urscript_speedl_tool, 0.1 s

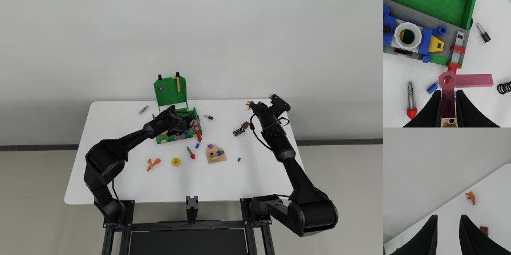R 299 679 497, 12 49 87, 83 42 -35, 20. L -24 811 472, 27 88 38, 80 -43 42, 11. Camera 991, 1 87 50, 100 -1 0

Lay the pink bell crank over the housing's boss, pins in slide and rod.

speedl(in_tool([0.041, 0.200, -0.104, -0.85, -0.29, 0.26]), a=5) # right
rq_move(203) # right
speedl(in_tool([0.024, 0.021, 0.133, 0.35, 0.75, 0.59]), a=5) # left
rq_move(255) # left
